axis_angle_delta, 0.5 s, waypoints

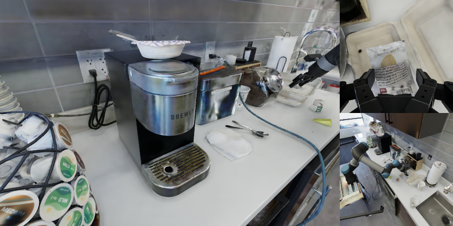R 687 -483 100, 54 -15 -83, -27 -96 0, 66. Camera 349 619 411, 72 -49 -48, -56 -83 0

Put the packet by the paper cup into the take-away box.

position: 5.1 2.1 -6.9; rotation: 0.00 0.03 1.00 7.7; gripper: 5.1
